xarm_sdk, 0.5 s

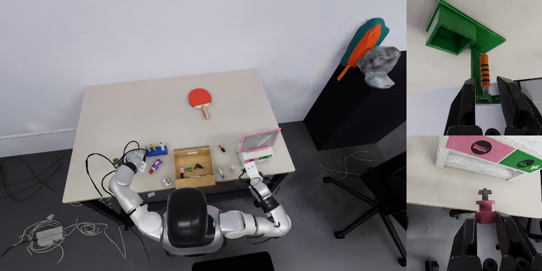R 251 -316 68, 64 -28 -72, 15 -87 47, 20. L 344 346 74, 20 62 -76, -95 31 1, 23. Camera -134 -40 1051, 54 -2 -84, -5 -100 -1
right.set_servo_cartesian([250.7, -315.9, 67.9, 146.7, -30.9, 28.5])
right.set_gripper_position(196)
left.set_servo_cartesian([344.2, 346.4, 74.0, 179.5, 40.5, -108.6])
left.set_gripper_position(231)

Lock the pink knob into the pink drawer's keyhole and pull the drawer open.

right.set_servo_cartesian([275.2, -311.2, 74.1, 170.3, -34.7, 14.9])
right.set_gripper_position(0)
left.set_servo_cartesian([344.2, 346.3, 74.0, 179.7, 40.6, -108.7])
left.set_gripper_position(242)
